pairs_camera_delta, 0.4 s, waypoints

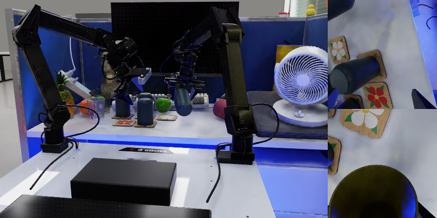R 74 -41 1244, -15 92 36, 97 7 23, 68. L -106 -51 1147, 43 78 46, -38 61 -69, 86. Camera 362, 0 -97 -23

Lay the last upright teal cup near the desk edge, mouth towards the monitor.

R: position x=-1 y=+48 z=-43 rotation rx=-19.6 ry=+7.4 rz=-5.7 grip=-14 | L: position x=+22 y=+16 z=-16 rotation rx=+4.6 ry=+4.5 rz=+8.6 grip=+1
